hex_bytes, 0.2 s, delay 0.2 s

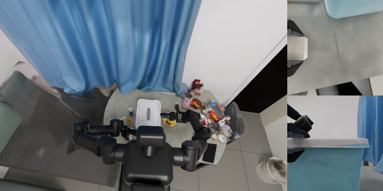R 174 1244 601, -100 -6 7, -6 100 0, 20. L -122 1367 440, 23 97 -7, -30 0 -95, 43. Camera 1410, 1 84 55, 100 -1 0

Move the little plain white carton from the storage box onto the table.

8068067FF7E98007FDFFF7F27FD832800800800B4E
